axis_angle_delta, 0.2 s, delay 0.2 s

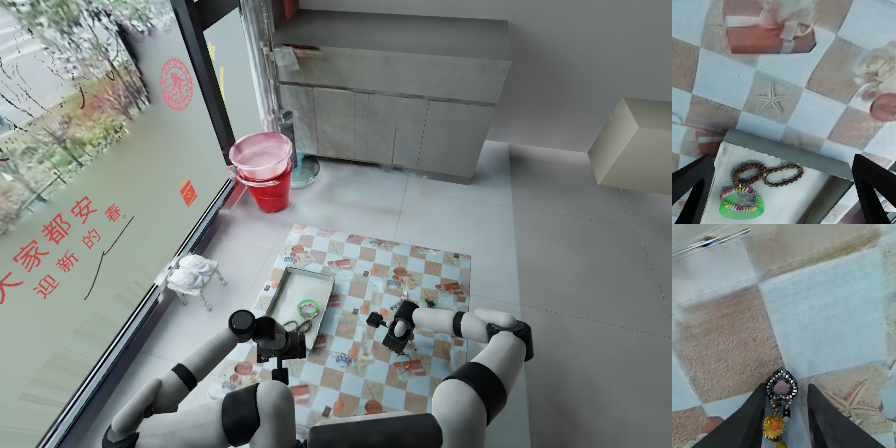R 362 -156 15, 6 7 -100, 78 -62 0, 27. L 309 196 148, 2 4 -100, -2 100 4, 90. Camera -87 42 1148, 67 -3 -74, -9 -100 -3

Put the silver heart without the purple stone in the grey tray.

right position: 0.0 0.3 -0.2; rotation: 0.63 -0.38 0.68 0.8; gripper: 0.0
left gripper: 8.9
